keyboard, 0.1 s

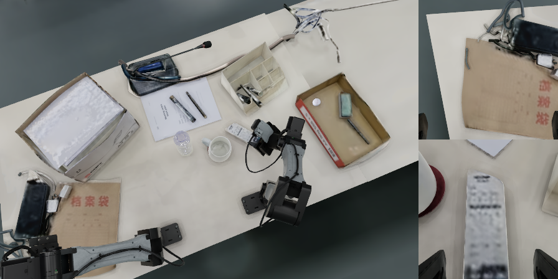R 180 1258 316, -60 71 37, 52 -1 86, 70. L -466 979 -122, -52 85 -9, -17 0 99, 98. Camera 1331, 0 97 23, 100 0 0

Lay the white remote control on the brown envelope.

R> a6 f8 w5 x1
